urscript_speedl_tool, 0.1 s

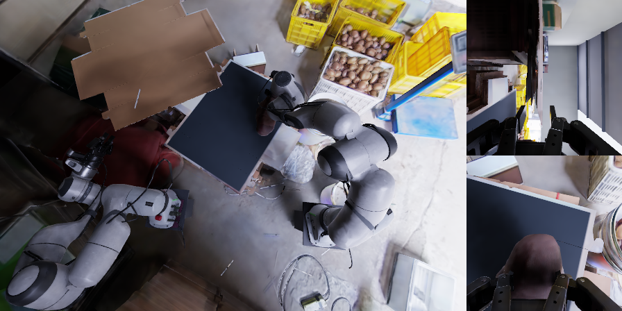R 226 972 642, 12 93 36, 96 -1 -28, 51. L -683 843 344, 44 -3 90, 0 -100 -3, 40. Camera 1466, -4 96 27, 100 4 0

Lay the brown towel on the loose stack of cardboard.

speedl(in_tool([0.016, -0.001, 0.161, -0.01, 0.24, 0.00]), a=5) # right
rq_move(220) # right
speedl(in_tool([0.000, 0.000, 0.000, 0.00, 0.00, 0.00]), a=5) # left
rq_move(140) # left
